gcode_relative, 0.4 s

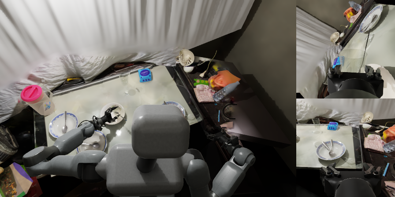R 298 -455 227, 76 29 -58, 37 -93 2, 89. L 484 194 138, 67 -67 -33, -56 -15 -82, 71. Camera -142 9 1372, 51 -3 -86, -2 -100 3

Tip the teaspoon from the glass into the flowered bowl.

T2 G91 G1 X-35.8 Y14.7 Z-0.9 A5.1 B-0.4 C-5.1 S30.5
